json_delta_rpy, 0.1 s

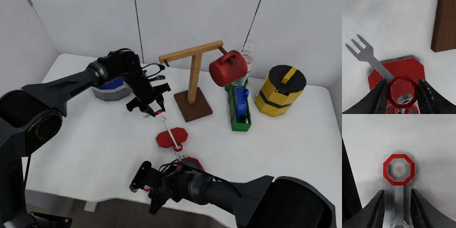R 171 27 13, 9 33 -94, 97 -25 0, 25. L 402 67 110, 0 -37 -93, 49 -81 32, 31. Camera 20 -46 716, 52 9 -85, 17 -98 0

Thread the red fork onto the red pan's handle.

{"right": {"grip": 0.26}, "left": {"position": {"x": -0.3, "y": -0.7, "z": 0.4}, "grip": 0.24}}
